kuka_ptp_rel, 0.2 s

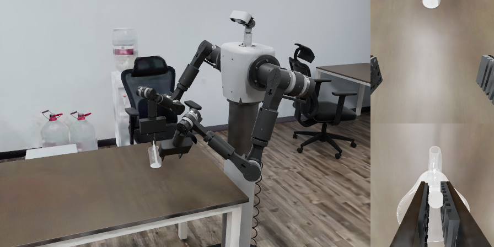R joints -59 85 62 -95 21 120 123, 460 -180 129, 0 0 -100, -100 0 0, 9. L joints -107 -86 121 -114 -45 97 40, 462 149 186, -1 -64 -77, -100 1 0, 80. Camera 949 1675 939, -32 -88 -34, -94 34 0

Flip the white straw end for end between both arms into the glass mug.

R: GRIP(24.3)
